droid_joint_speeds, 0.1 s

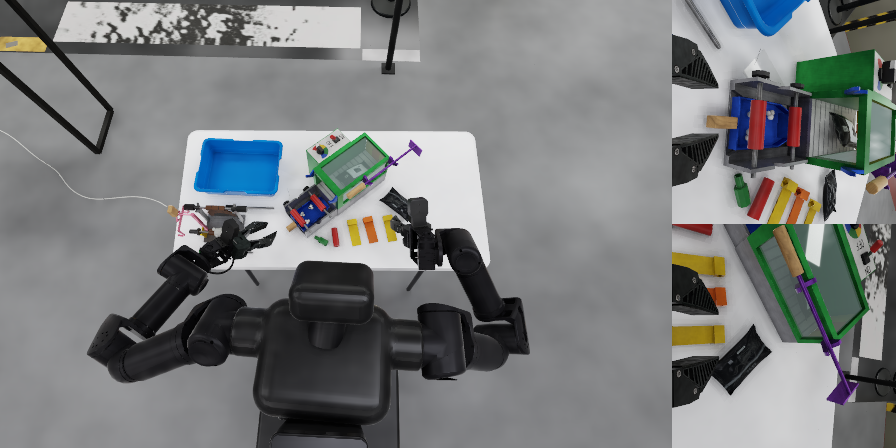R joints -1 -43 -3 -140 -114 66 -74, 397 -212 229, 63 13 -77, 20 -98 -1, 41. L joints 38 60 10 -121 40 16 -19, 377 246 102, 60 -55 -58, -67 -74 2, 44. Camera -40 -22 1294, 36 2 -93, 6 -100 0

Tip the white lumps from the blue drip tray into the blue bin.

[0.00, 0.00, 0.00, 0.00, 0.00, 0.00, 0.00, 0.63, -0.76, -0.42, -0.77, 0.62, -0.46, -0.36, -0.23, 0.59]
